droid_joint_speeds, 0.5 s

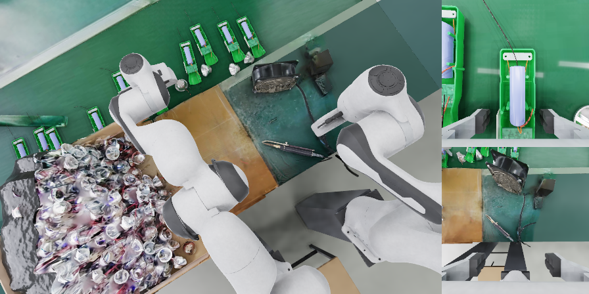R joints -1 -38 -1 -159 0 120 45, 325 -205 296, -3 0 -100, -1 -100 0, 78. L joints 6 66 -8 -63 9 128 47, 758 209 8, -1 -2 -100, -8 -100 2, 66. Camera 295 186 1248, 13 -7 -99, -51 -86 -1

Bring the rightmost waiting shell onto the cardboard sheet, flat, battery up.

[0.00, 0.00, 0.00, 0.00, 0.00, 0.00, 0.00, 0.00, 0.00, 0.00, 0.00, 0.00, -0.01, 0.01, 0.00, 0.39]
